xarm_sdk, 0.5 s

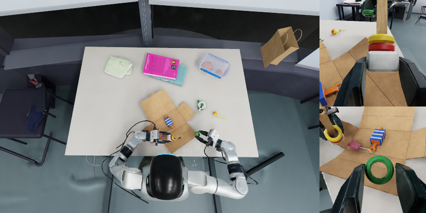R 227 -196 130, 47 80 -38, 80 -57 -21, 32. L 210 -32 98, -2 -100 -5, -100 2 3, 34. Camera 57 32 1079, 33 -1 -94, 2 -100 1
right.set_servo_cartesian([227.3, -195.9, 130.4, -150.6, -64.4, 27.6])
right.set_gripper_position(329)
left.set_servo_cartesian([210.4, -31.7, 98.3, 148.4, -86.4, -59.4])
left.set_gripper_position(345)

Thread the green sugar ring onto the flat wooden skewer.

right.set_servo_cartesian([212.2, -130.3, 179.6, -124.8, -71.6, 11.1])
right.set_gripper_position(221)
left.set_servo_cartesian([210.2, -31.7, 98.3, 148.1, -86.4, -59.1])
left.set_gripper_position(200)
